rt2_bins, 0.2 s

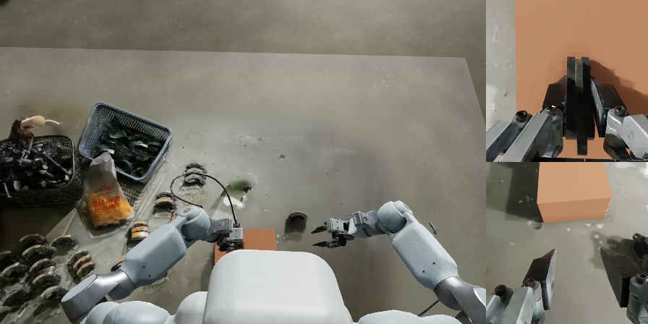R 357 -200 148, -4 70 -72, 100 6 0, 42. L 345 70 81, 3 -42 -90, -100 -6 0, 19. Camera -1 30 1442, 45 2 -89, 3 -100 -1

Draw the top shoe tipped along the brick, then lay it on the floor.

0 128 128 128 128 128 128 149 128 141 128 128 128 128 255
